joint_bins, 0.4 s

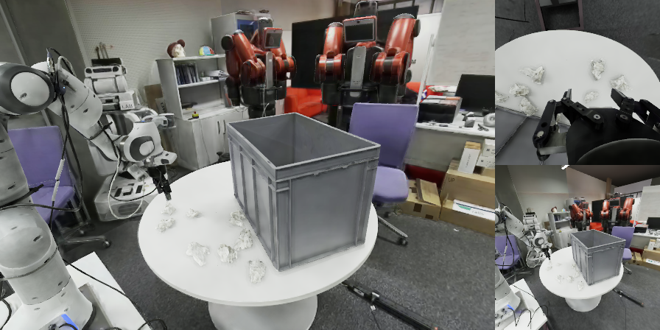R joints 4 3 18 -139 -3 144 31, 459 184 186, 3 -1 -100, 11 99 -1, 86. Camera 57 -757 742, 64 65 -41, 68 -73 -7

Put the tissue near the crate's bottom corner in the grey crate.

138 148 127 130 118 139 148 254
